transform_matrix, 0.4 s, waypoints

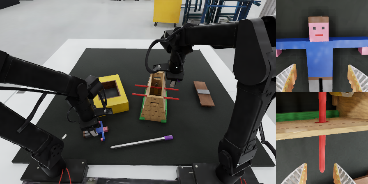R 353 -142 149, 25 -3 -97, 96 -13 25, 25. L 168 192 32, 3 -13 -99, -95 -32 1, 51. Camera -208 -4 563, 76 3 -65, 4 -100 0
right matrix: 0.131 0.961 0.245 0.353 0.991 -0.128 -0.029 -0.142 0.003 0.247 -0.969 0.149; gripper: 0.025
left matrix: 0.315 -0.949 0.034 0.168 -0.940 -0.317 -0.127 0.192 0.131 0.008 -0.991 0.032; gripper: 0.051

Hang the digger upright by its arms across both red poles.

right matrix: 0.139 0.960 0.241 0.354 0.990 -0.137 -0.029 -0.142 0.005 0.243 -0.970 0.150; gripper: 0.026
left matrix: 0.326 -0.944 0.054 0.172 -0.934 -0.331 -0.133 0.188 0.144 -0.007 -0.990 0.020; gripper: 0.050
